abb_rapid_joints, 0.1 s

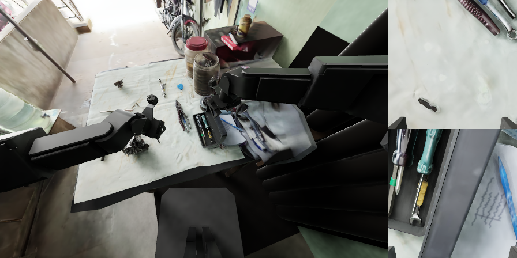R joints -70 28 94 -93 -84 -35 71, 552 -95 146, -1 6 -100, 52 -85 -6, 72. L joints 40 -50 -74 122 57 45 -55, 480 176 147, 42 -21 -88, -40 -92 2, 59. Torso joints 11. Base. Camera 220 25 580, 50 0 -87, -1 -100 -1
T_ROB_R: MoveAbsJ [-69.8,28.0,94.5,-93.1,-84.5,-34.7,70.8], vmax, fine, tool0;
T_ROB_R: g_MoveTo 72.0;
T_ROB_L: MoveAbsJ [40.1,-49.7,-74.3,121.8,57.0,45.1,-55.1], vmax, fine, tool0;
T_ROB_L: g_MoveTo 59.2;
Set_torso [11.2];
Set_base [0.0,0.0,0.0];

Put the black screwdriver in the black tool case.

T_ROB_R: g_MoveTo 73.1;
T_ROB_L: MoveAbsJ [38.5,-52.5,-72.9,123.0,57.0,41.7,-53.4], vmax, fine, tool0;
T_ROB_L: g_MoveTo 60.3;
